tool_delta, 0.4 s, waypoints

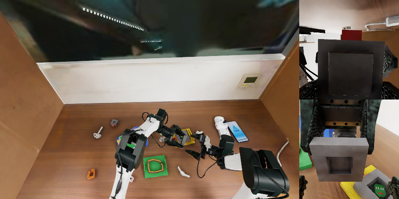R 211 775 385, -88 17 44, 42 -13 90, 87. L 163 755 394, 87 34 -36, 41 -10 91, 60. Camera 882, -2 72 69, 100 3 0

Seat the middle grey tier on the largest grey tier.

R496497534502502501501 L500500500500500500488
